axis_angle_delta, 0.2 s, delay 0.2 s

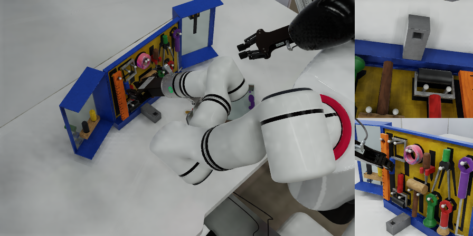R 371 -170 165, 59 69 -42, 76 -65 0, 22. L 482 118 152, 79 14 -60, -19 98 -2, 22. Camera -146 582 1050, 43 -42 -80, -70 -72 0

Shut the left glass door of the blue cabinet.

right position: 0.0 0.0 0.0; gripper: 2.2
left position: -3.0 0.1 1.3; rotation: -0.79 0.07 0.61 7.4; gripper: 1.9
